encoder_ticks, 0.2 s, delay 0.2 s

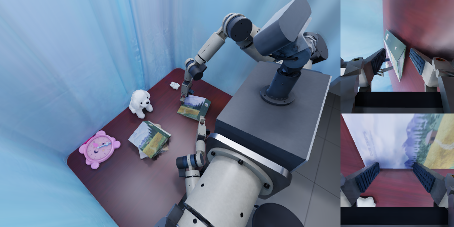R joints -135 -116 123 -86 -25 -37 46, 414 -225 11, 0 0 -100, -22 98 0, 67. L joints 66 100 137 76 -31 -29 -59, 222 -130 38, 42 -81 -40, -18 36 -91, 50. Camera 76 353 821, 35 -43 -83, -77 -64 0
510,734,3446,1067,1768,1623,2569,67,2801,3182,3611,2912,1700,1720,1380,50

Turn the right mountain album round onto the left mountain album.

519,747,3463,1049,1739,1625,2596,50,2800,3184,3612,2909,1700,1721,1380,51
